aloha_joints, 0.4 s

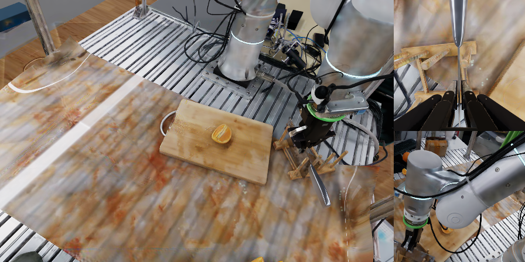R joints 34 -14 22 132 6 56 13, 296 325 91, -11 11 -99, 60 -78 -15, 5. Camera 853 200 693, -57 -22 -79, -49 86 12
[0.600, -0.246, 0.384, 2.299, 0.109, 0.983, 0.226, 0.05]

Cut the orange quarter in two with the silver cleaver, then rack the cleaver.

[0.563, -0.073, 0.406, 2.209, 0.164, 0.739, 0.202, 0.00]
